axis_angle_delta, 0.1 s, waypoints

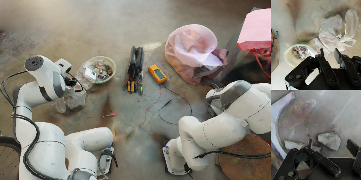R 265 -564 36, -3 1 -100, 92 39 -3, 82. L 315 407 335, 26 3 -97, -15 99 0, 31. Camera -120 32 1117, 46 -1 -89, -1 -100 1

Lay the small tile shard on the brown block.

right position: 0.6 0.0 -1.4; rotation: -0.36 -0.81 -0.46 2.0; gripper: 8.2
left position: 0.0 0.0 0.0; rotation: -0.20 0.96 -0.18 0.7; gripper: 3.1
